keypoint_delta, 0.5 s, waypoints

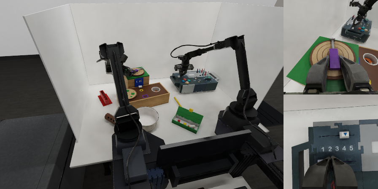R 334 563 1042, -4 94 34, 99 0 13, 0. L -66 475 942, 72 36 60, 64 0 -77, 23. Camera 664, 0 59 81, 100 0 0

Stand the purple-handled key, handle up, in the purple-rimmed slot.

R500497500498501500498501500 L496501499484503518513503482
